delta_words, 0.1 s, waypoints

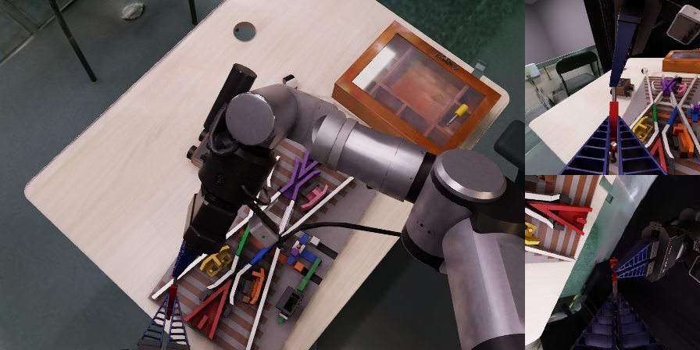R -126 839 145, -40 66 -63, 3 -68 -73, 5. L -139 872 105, 10 9 99, 98 17 -11, 10. Camera 1024, 0 94 34, 100 0 0

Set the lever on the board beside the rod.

R right 1 tipaway 0 close 5 L right 0 tipaway 0 close 10
